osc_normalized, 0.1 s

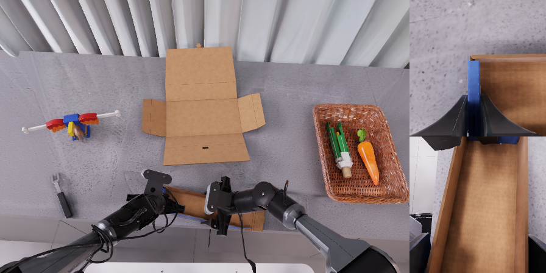R 222 -13 28, 6 67 -74, 100 -10 0, 79. L 246 121 22, 40 -5 -92, -20 -98 -3, 8. Camera -3 -10 854, 49 0 -87, 1 -100 0

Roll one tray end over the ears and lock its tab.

[-0.003, -0.066, 0.011, -0.058, -0.009, -0.013, -0.68, 0.003, -0.001, 0.002, 0.000, 0.000, 0.000, 1.00]
